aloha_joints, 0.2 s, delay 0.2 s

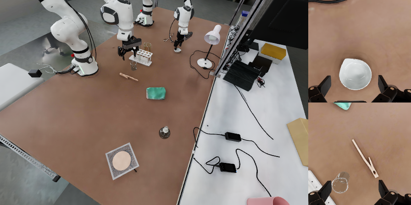R joints 7 -24 13 -160 8 136 44, 340 -412 170, 0 0 -100, -52 -86 0, 89. L joints -21 42 -17 -95 17 135 -32, 558 143 39, 0 0 -100, -23 -97 0, 89. Camera 828 -1091 760, -20 55 -81, 90 44 7
[-0.362, 0.741, -0.299, -1.659, 0.288, 2.348, -0.554, 1.00, 0.117, -0.424, 0.220, -2.792, 0.140, 2.367, 0.769, 1.00]

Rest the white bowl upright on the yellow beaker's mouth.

[-0.377, 0.777, -0.283, -1.645, 0.302, 2.372, -0.561, 0.55, 0.117, -0.424, 0.220, -2.792, 0.140, 2.367, 0.769, 1.00]
